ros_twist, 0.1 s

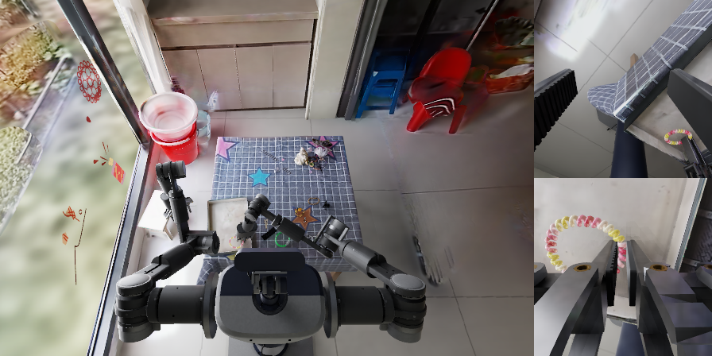R 379 136 27, 7 18 -98, 27 -95 -16, 8. L 446 413 159, -9 -1 -100, 66 -75 -5, 74. Camera -157 -2 1401, 55 1 -84, 0 -100 -1

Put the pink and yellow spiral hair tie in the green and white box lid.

right_twist: {linear: {x: 0.002, y: -0.011, z: -0.016}, angular: {x: -0.04, y: 0.05, z: 0.02}}
right_gripper: {position: 0.021}
left_twist: {linear: {x: 0.000, y: 0.000, z: 0.000}, angular: {x: 0.00, y: 0.00, z: 0.00}}
left_gripper: {position: 0.073}
